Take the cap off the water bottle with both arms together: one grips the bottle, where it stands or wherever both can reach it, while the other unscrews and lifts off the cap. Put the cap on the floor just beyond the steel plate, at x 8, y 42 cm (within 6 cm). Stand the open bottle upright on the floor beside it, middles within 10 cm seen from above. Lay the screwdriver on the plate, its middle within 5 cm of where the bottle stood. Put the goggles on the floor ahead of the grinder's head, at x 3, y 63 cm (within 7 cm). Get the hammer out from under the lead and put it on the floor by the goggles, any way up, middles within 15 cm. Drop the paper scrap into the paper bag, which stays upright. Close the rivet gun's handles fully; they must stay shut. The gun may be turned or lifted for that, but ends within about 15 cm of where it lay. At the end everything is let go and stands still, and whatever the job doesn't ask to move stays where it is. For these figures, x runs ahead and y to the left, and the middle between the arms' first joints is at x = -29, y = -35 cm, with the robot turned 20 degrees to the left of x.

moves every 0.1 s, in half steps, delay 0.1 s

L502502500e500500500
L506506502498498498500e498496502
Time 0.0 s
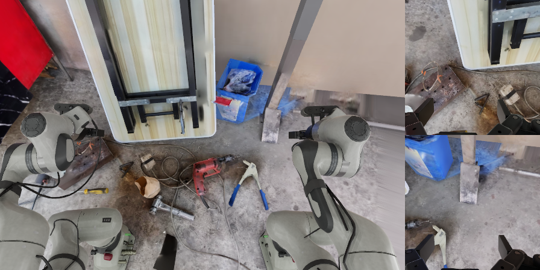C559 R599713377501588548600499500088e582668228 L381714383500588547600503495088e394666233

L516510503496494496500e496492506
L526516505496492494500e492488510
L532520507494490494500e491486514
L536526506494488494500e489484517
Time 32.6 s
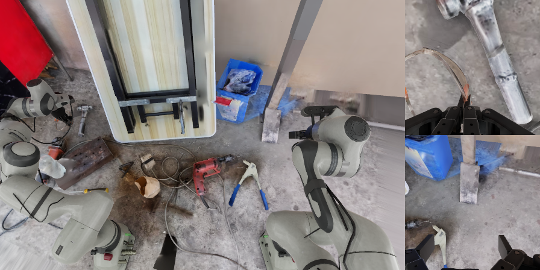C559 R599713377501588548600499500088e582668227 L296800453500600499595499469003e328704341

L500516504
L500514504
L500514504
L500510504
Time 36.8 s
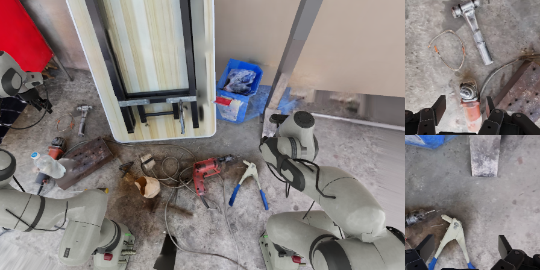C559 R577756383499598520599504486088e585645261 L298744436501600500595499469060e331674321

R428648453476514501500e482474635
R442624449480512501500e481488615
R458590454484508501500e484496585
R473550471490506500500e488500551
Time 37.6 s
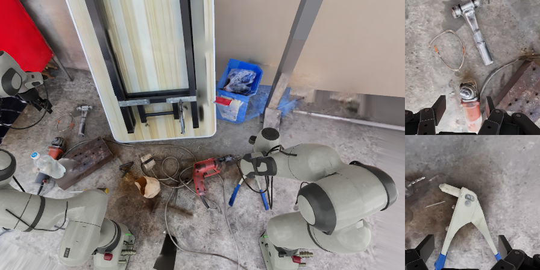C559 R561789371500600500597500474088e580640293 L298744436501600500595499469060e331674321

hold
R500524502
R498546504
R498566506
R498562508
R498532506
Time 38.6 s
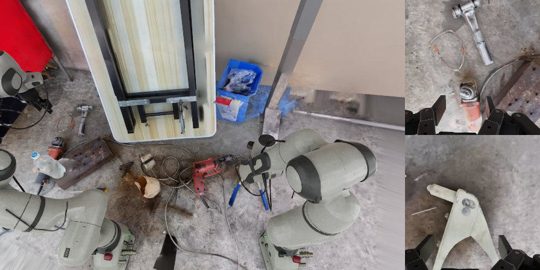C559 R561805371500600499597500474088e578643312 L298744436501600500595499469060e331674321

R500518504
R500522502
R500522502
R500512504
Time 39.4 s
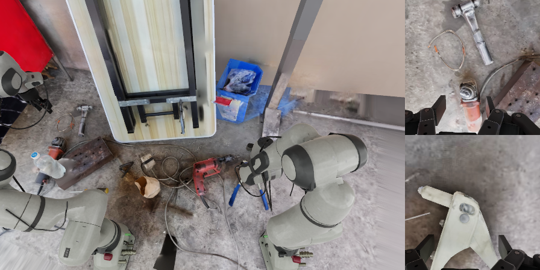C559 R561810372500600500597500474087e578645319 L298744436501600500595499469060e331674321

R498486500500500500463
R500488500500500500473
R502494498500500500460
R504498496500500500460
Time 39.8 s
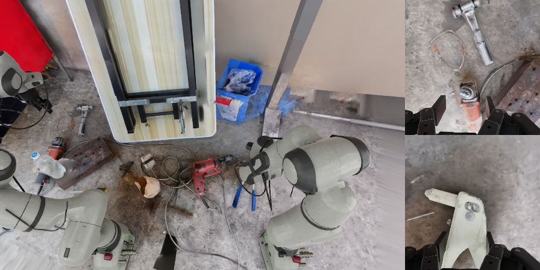C559 R561807372500600500597500474051e578645317 L298744436501600500595499469060e331674321

R502500496500500500460
R502502498500500500460
R502502498500500500460
R502502498500498500460
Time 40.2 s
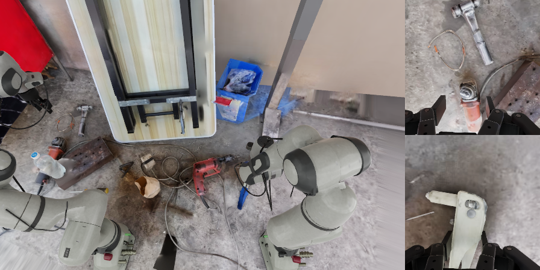C559 R561807372500600500596500474042e578644316 L298744436501600500595499469060e331674321

hold
hold
hold
hold
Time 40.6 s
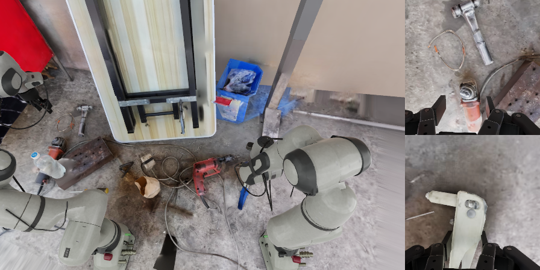C559 R561807372500600500597500474042e578644316 L298744436501600500595499469060e331674321

hold
R502502498498500500524
R502500498498500500524
R502474498498500500520
R496444504502502500512
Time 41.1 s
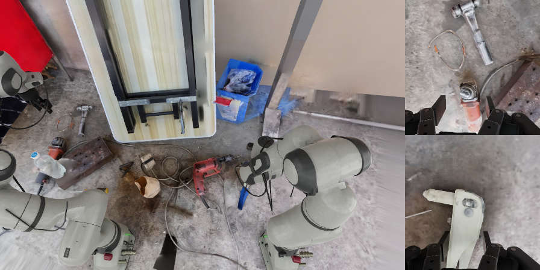C559 R562807372500600499597500475053e578644314 L298744436501600500595499469060e331674321

R496418500500500500496
R498412496500500500494
R498414498498500500484
R496414498500500500490
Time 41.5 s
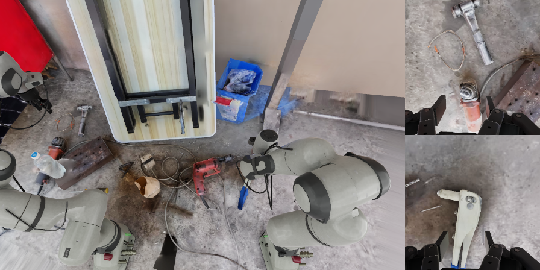C559 R562792372500600500597500474054e580640296 L298744436501600500595499469060e331674321

R494414498498500500491
R496414498
R496448498
R496482500
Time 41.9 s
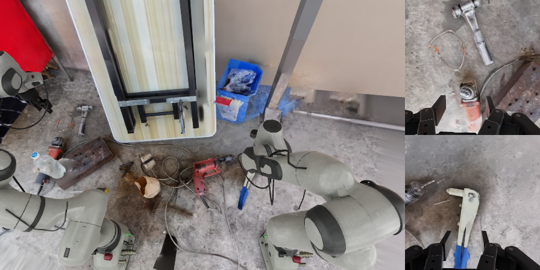C559 R562775372501600500597499475045e582640279 L298744436501600500595499469060e331674321

R496506500
R496502504
R496494502
R496496500
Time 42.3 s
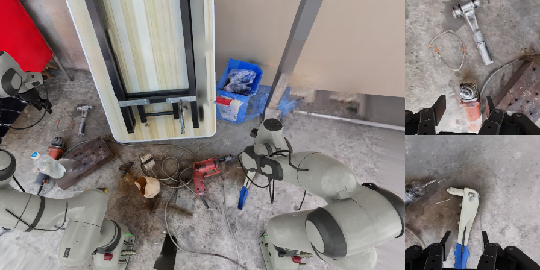C559 R562775372501600499597499475045e583640278 L298744436501600500595499469060e331674321

R496496498
hold
hold
hold
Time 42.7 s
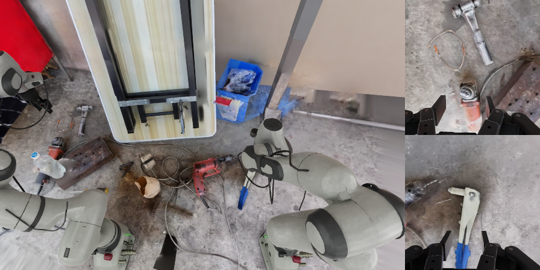C559 R561775372500600499597500475045e583640278 L298744436501600500595499469060e331674321

hold
R486500505502494500500e500500508
R449502516502474498500e497496530
R391508527504446496500e489494565
R329518526504424494500e470496597
R278528506504408494500e449504610
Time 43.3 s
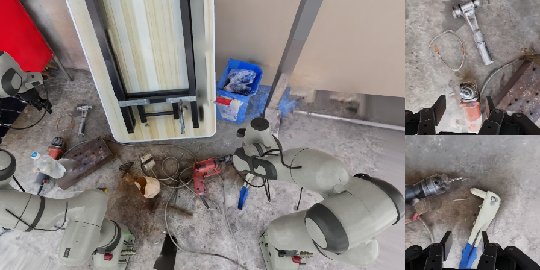C559 R546775375502600502600498503045e580640285 L298744436501600500595499469060e331674321

R238536466504394496500e427514609
R214548419504390500500e404528598
R214558365502390506500e388540579
R236562322500394508500e378550554
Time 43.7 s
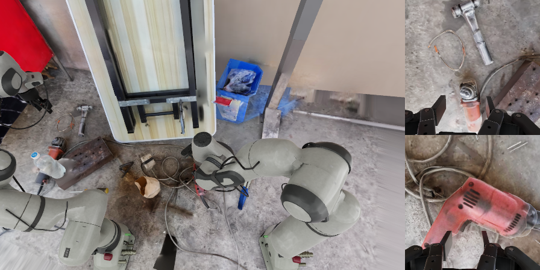C559 R491783362500600506568496574045e565644304 L298744436501600500595499469060e331674321

R277560298498406508500e381556527
R327552304496422508500e396554511
R383542341496442506500e422544500
R438526405498466504500e454528498
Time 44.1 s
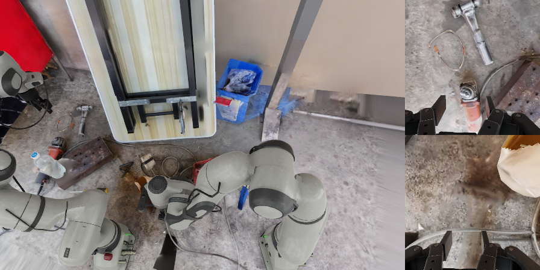C559 R448795321491600501509499600045e544653310 L298744436501600500595499469060e331674321

R476508467500488502500e484510501
R498500502
R500500506
hold
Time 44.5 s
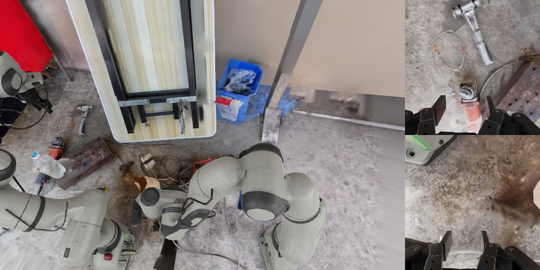C559 R443797313490600500499500600045e538656309 L298744436501600500595499469060e331674321

hold
hold
hold
hold
R506524498500500500481
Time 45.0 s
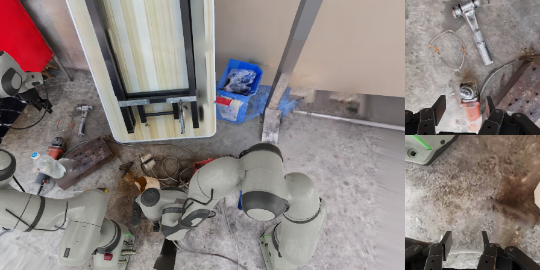C559 R443797313490600500499500600045e538657310 L298744436501600500595499469060e331674321

R510548496500500500481
R522550499500500502484
R530532503500500502494
R542506508
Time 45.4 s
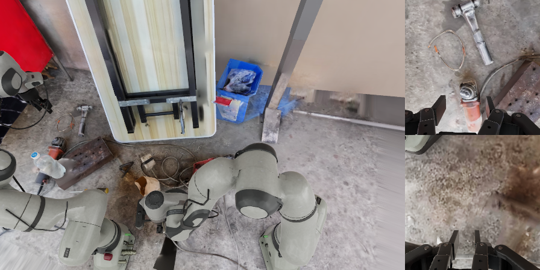C559 R446805312490599499499501600025e536659311 L298744436501600500595499469060e331674321

R544500506
R544498508
R544500506
R510492492500508498500
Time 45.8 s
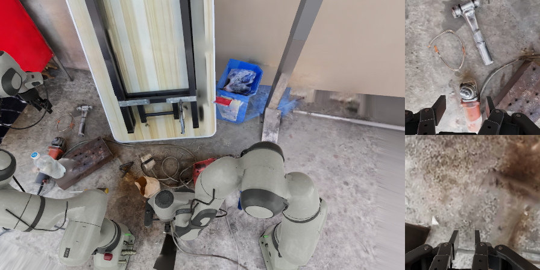C559 R455806313490599500499500600026e539657311 L298744436501600500595499469060e331674321

R473488475500516496500
R458480462500520494500
R474482465500518494500
R489484476500514496500
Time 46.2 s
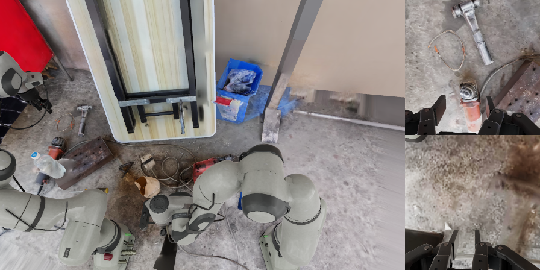C559 R451803308492600500510500599026e538656308 L298744436501600500595499469060e331674321

R496490490500508498500
R493490488500506498500
R495492488500506498500
R495490484500506498500
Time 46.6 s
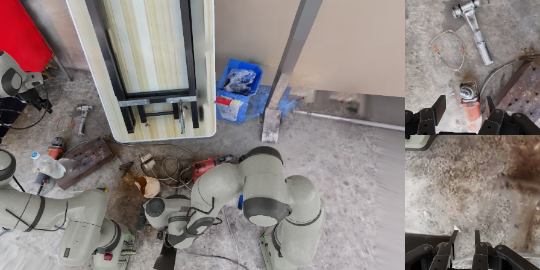C559 R449801305493600501517501599026e538656306 L298744436501600500595499469060e331674321

R495490486500506498500
R496490490500506498500
R495490488500506498500
R495490486500506498500
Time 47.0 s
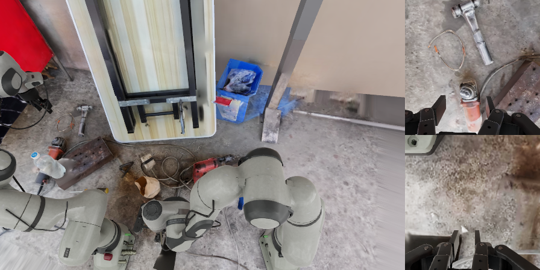C559 R448800302494600501521500598026e538655305 L298744436501600500595499469060e331674321

R500494492
R500496498
hold
hold
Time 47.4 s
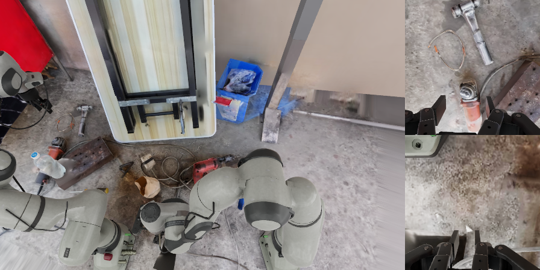C559 R448799301495600501523500597026e538655304 L298744436501600500595499469060e331674321

hold
R502516502
R502530502
R500540502
R496524500
R496514502
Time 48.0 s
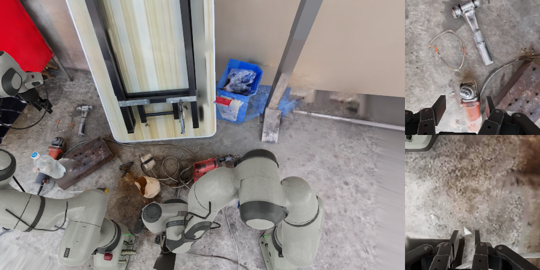C559 R449804301495600500523501597026e536657305 L298744436501600500595499469060e331674321

R498512500
R500518500
R496520500
R496516500
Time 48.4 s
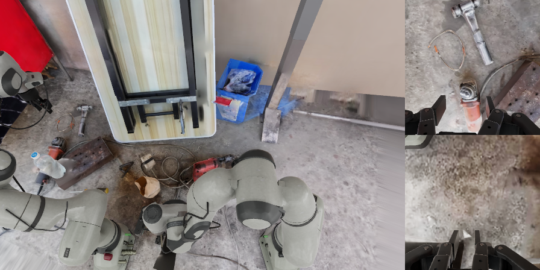C559 R449807301495600501523501597026e534659305 L298744436501600500595499469060e331674321

R498514500
R498512500
R498508502
R498508502
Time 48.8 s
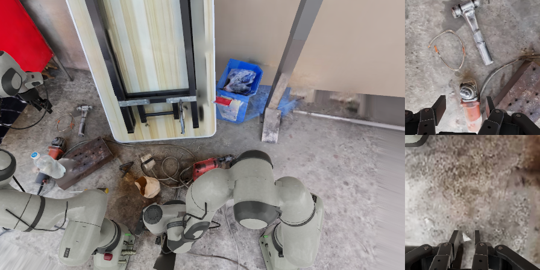C559 R448809301495600501523500597026e532660305 L298744436501600500595499469060e331674321

R498506500
R500506500500500500474
R500506500500500500474
R500506500500500500478
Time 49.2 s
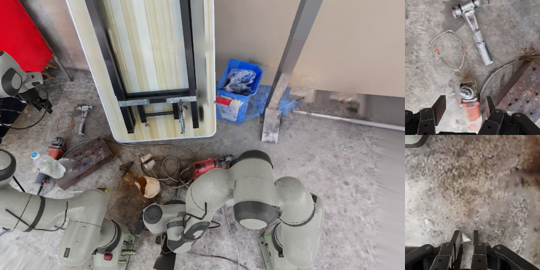C559 R448809301495600501523500597017e532660305 L298744436501600500595499469060e331674321

R500506498500500500488
R500506498500500500490
R500506498500500500490
R500506498500500500490
R500506498
R500506498
R500506498
R500476498502504504490
R500446498502506508490
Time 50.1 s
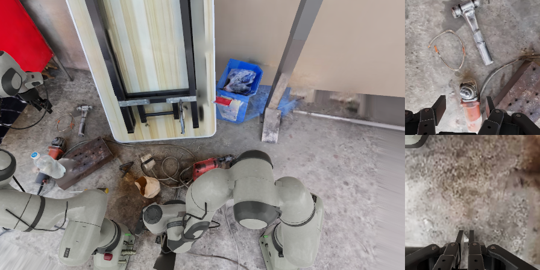C559 R448808301495600501523500597011e534659305 L298744436501600500595499469060e331674321

R497416512505506512490
R495410522505508514490
R486430541505508512490
R478444549503508512490
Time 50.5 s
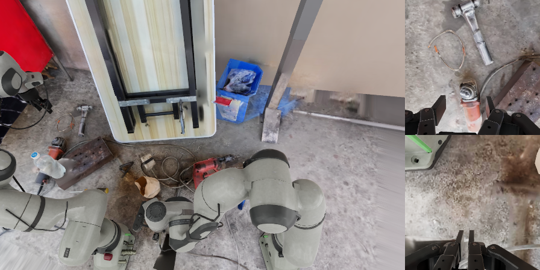C559 R446793305486599505528499596011e542652302 L298744436501600500595499469060e331674321

R473452557503506512490
R471452559505506512490
R473452557504506510490
R473452557504506510490
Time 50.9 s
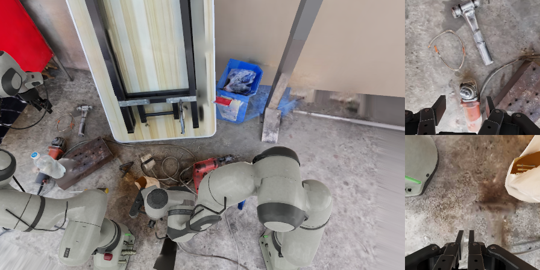C559 R440783316478597508533499594011e547650302 L298744436501600500595499469060e331674321

R473458561502508510490
R473466561503508512490
R480480539502504508490
R480488541502502506490
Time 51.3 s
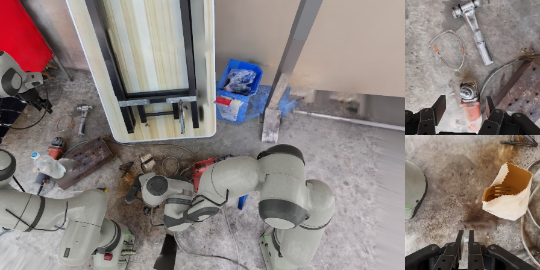C559 R435775328472595512538500592011e548649304 L298744436501600500595499469060e331674321

R472488551502502506490
R476488547
R480498545
R476502543
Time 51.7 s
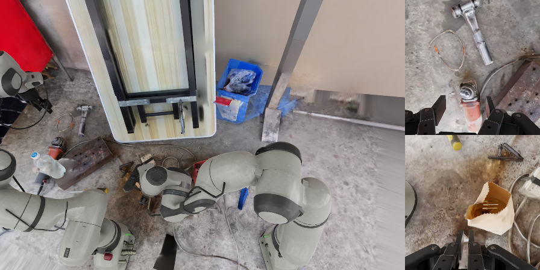C559 R431773337469594514539500592011e546651307 L298744436501600500595499469060e331674321

R469502561
R472510553
R479508533
R489502517
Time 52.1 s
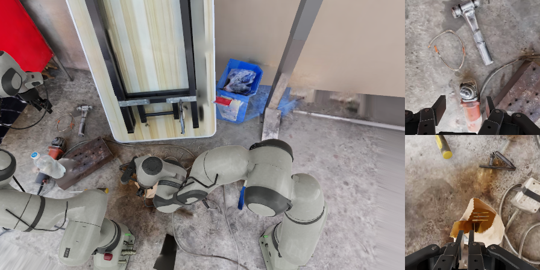C559 R426775347469594514539500592011e543654312 L298744436501600500595499469060e331674321

R493500518
R491504516
R489504521
R491504518
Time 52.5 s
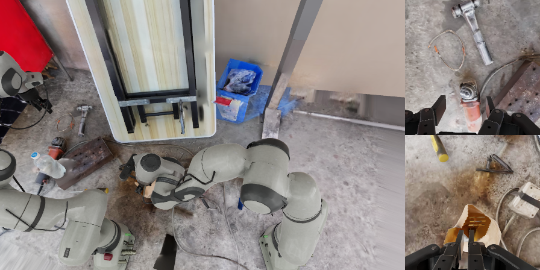C559 R424776351469594514539500592011e541656313 L298744436501600500595499469060e331674321

R495500514
R495502512
R493502514
R493502512
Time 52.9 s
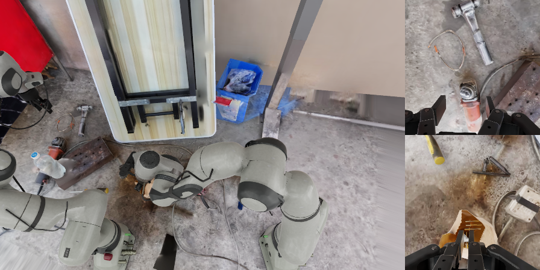C559 R423777354469594514539500592011e540658315 L298744436501600500595499469060e331674321

R494500508
R498498504
hold
hold
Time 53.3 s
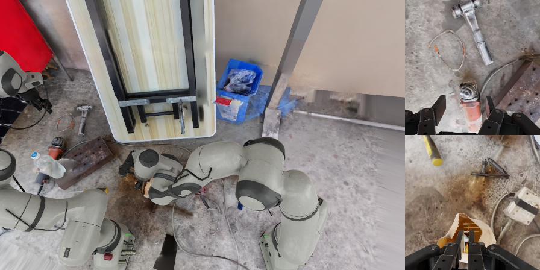C559 R422777355469594514539500592011e539659316 L298744436501600500595499469060e331674321

R500498500500500500519
R500498500500500500520
R500482500500500500527
R500464500500500500518
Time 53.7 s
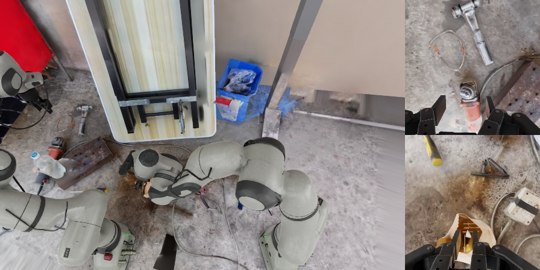C559 R422777355469594514539500592025e539658316 L298744436501600500595499469060e331674321

R502446498500500500521
R504444498500500500512
R502470500500500500511
R502492500
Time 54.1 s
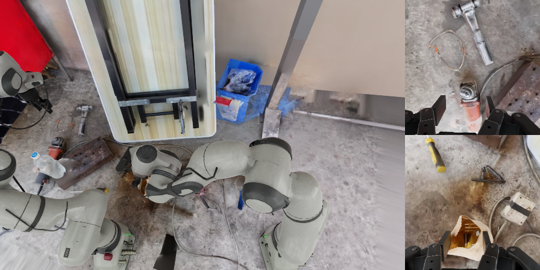C559 R422767355468594514539500592049e542655314 L298744436501600500595499469060e331674321

R500506500
hold
hold
hold
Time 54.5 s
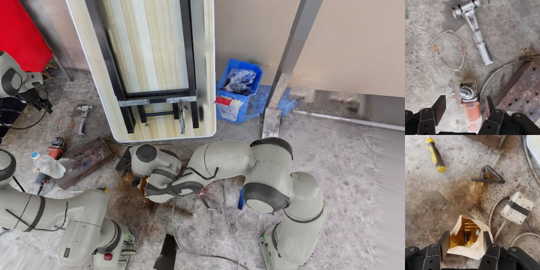C559 R422767355469594514539500592050e543655313 L298744436501600500595499469060e331674321

L498500496500502500500e500498496
L497496484500508498500e497496484
L494490466502518496500e492492466
L494484448502526496500e489488444
L493478434504532496500e489484430
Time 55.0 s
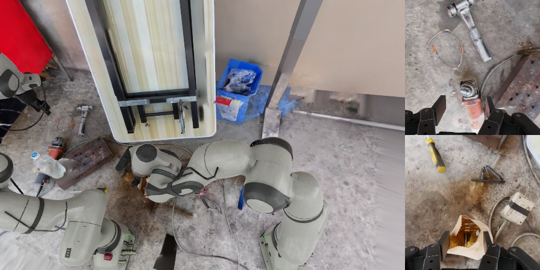C559 R422767355468594514539500592050e543655314 L297743432502600501592498460060e330673316

L497476426504538496500e494480420
L500472416506542496500e500478410
L504470410506546496500e506476402
L508468404506548500500e515476397
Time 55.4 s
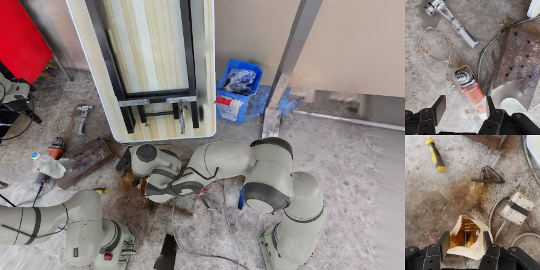C559 R422767355468594514539500592050e543655314 L296737417506600503576497435060e329669300

L512470401506548502500e525476397
L517474399504550504500e535474398
L521480401502550506500e542476404
L524486407500546506500e548478414
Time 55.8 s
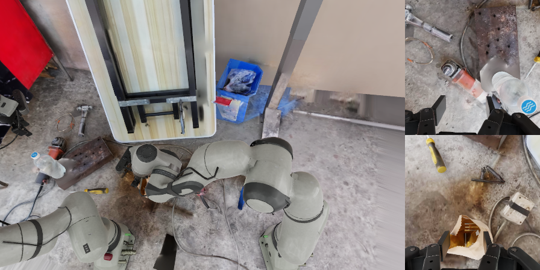C559 R422767355468594514539500592050e543655314 L298731397506600504548501412060e334665280

L528492415498542506500e553478426
L524498423498538506500e553480436
L523502433496534506500e550482448
L522504445496528504500e544486460
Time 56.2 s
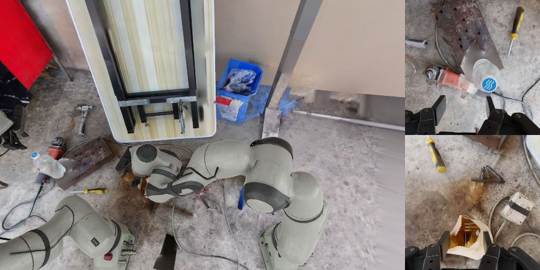C559 R422767355468594514539500592050e543655314 L303729380502600502519502402060e343662265

L516506461496520502500e533488474
L509504480498510502500e519492487
L504504492e508496498
hold
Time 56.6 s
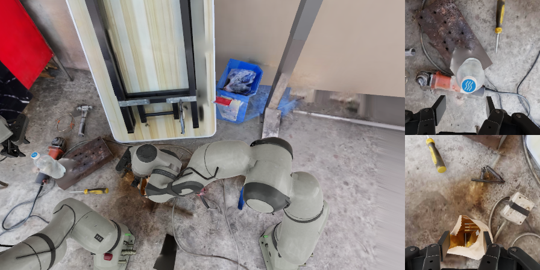C559 R422767355468594514539500592050e543655314 L305729373500600501507501400060e349660260

hold
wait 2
L504526500498500498495
L508544502498500498495
L506540504
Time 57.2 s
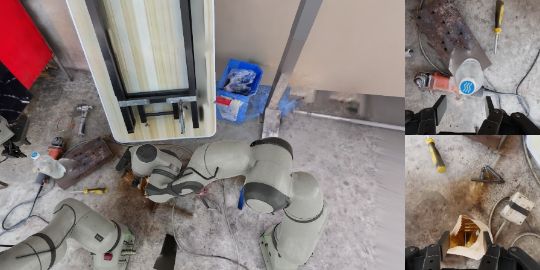C559 R422767355468594514539500592050e543655314 L306732372500600500507500400057e349660260

L502528504
L500522500
L502530502
L502522502
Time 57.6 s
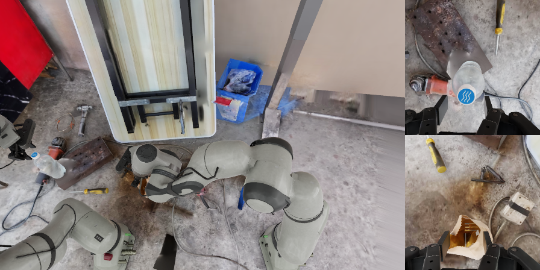C559 R422767355468594514539500592050e543655314 L307738373501600499507499400055e348660260

L500514502
L500512502
L500518502
L500518502
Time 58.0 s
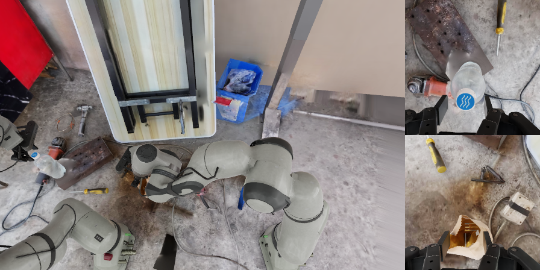C559 R422767355468594514539500592050e543655314 L307741373501600500507499400055e348660260

L498516502
L498512502
L500506502
hold
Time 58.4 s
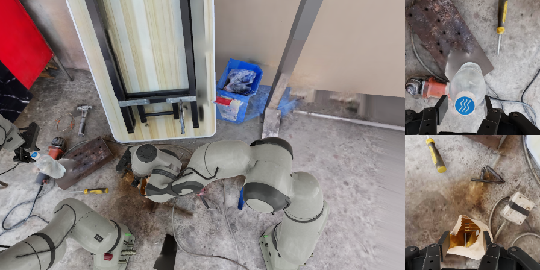C559 R422767355468594514539500592050e543655314 L307744373501600500507500400055e348661260

L500500502500500502460
L500500500500500502460
L500500500500500500460
L500500500500500500460
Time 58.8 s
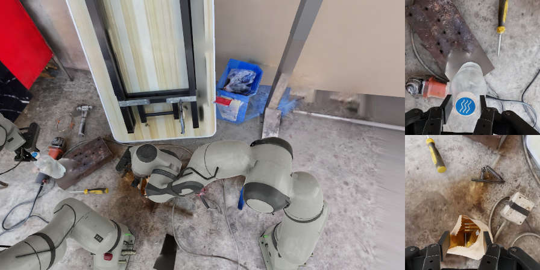C559 R422767355468594514539500592050e543655314 L307744373500600500507500400038e348661260

L498500500500500500467
L500500500500500500469
L500500500500500500469
R482496509502500508500 L502472500500500500469
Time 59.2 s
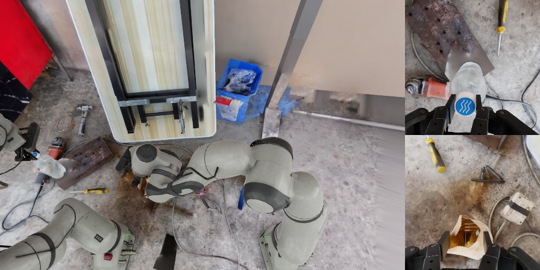C559 R422767355468594514539500592050e543655314 L307744373500600500507500400031e348661260

R465492518507500516500 L504444502
R457492522509500520508 L526436503
R457496522509500520508 L546452504
R455490522509500520509 L566484507
